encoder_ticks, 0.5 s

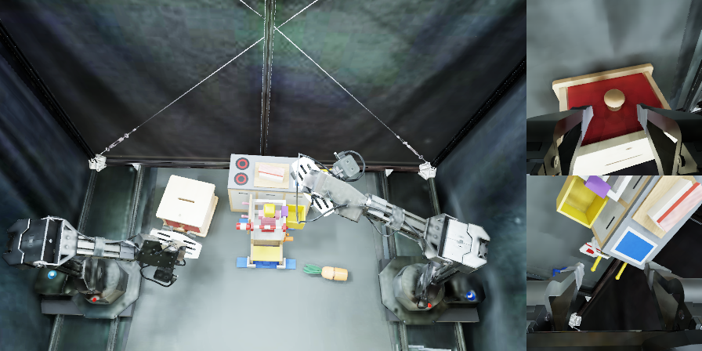R joints -21 3 -14 -21 93 125, 209 -120 309, 38 -2 -93, 78 54 31, 64. L joints 7 -8 51 40 57 88, 153 256 82, 54 11 -84, 20 94 26, 44. Camera -214 14 1245, 44 -1 -90, 2 -100 2
1809,2082,1889,1809,3108,3467,64,2126,1955,2624,2507,2700,3044,44

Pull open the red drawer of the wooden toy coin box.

1642,2007,2045,2003,2967,3521,65,2126,1955,2624,2507,2700,3044,44
